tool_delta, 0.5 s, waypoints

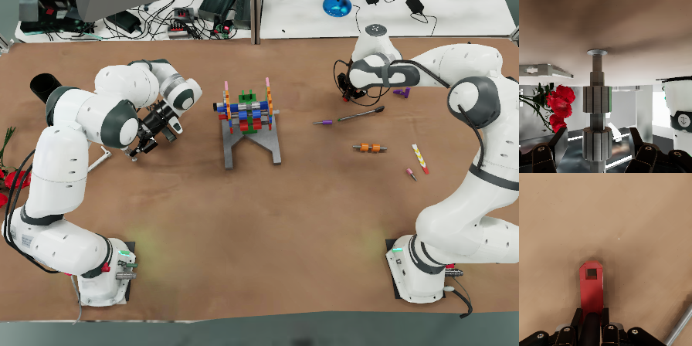R 365 1147 838, -1 100 -1, 72 1 -70, 23. L -495 1082 560, -72 21 -66, 68 0 -73, 63. Camera 1172, 0 92 39, 100 0 0

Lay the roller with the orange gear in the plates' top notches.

R500500500500500500477 L499499504501501499501
